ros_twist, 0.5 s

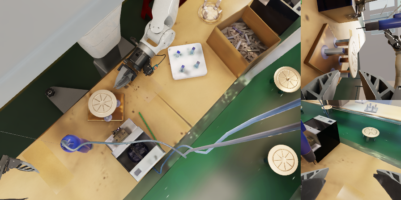R 255 -498 217, 68 43 -60, 52 -85 -2, 79. L 172 -89 75, 6 -97 -22, -11 -22 97, 31. Camera 457 -199 968, -17 17 -97, 72 70 0

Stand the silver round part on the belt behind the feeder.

right_twist: {linear: {x: 0.000, y: 0.000, z: 0.000}, angular: {x: 0.00, y: 0.00, z: 0.00}}
right_gripper: {position: 0.079}
left_twist: {linear: {x: -0.002, y: -0.068, z: -0.001}, angular: {x: -0.04, y: 0.19, z: 0.16}}
left_gripper: {position: 0.032}
